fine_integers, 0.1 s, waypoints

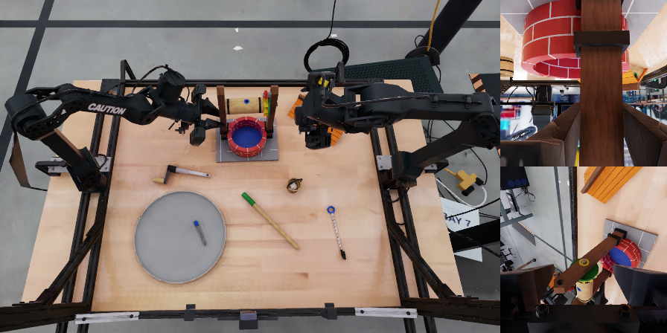R 122 -152 247, 60 36 -72, -76 -2 -65, 79. L 166 71 109, 3 -87 -48, 100 2 2, 28. Camera -304 6 933, 36 -2 -93, -2 -100 2
12195,-15163,24708,-18206,15491,-3065,7917,16592,7096,10897,15556,15732,-9008,2821

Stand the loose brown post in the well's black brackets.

12125,-15216,24663,-18161,15552,-3082,7978,16592,7096,10897,15554,15733,-8993,2761
